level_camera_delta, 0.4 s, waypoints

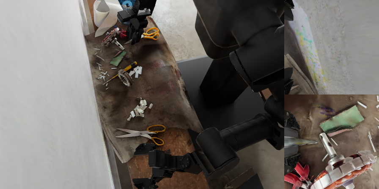R -59 1015 789, -31 94 -15, -53 -4 85, 16. L -38 897 117, -79 61 4, 4 -1 100, 82. Camera 1043, 0 91 42, 100 0 0

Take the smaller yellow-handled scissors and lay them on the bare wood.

R500475500500500500484 L504500516508502499500
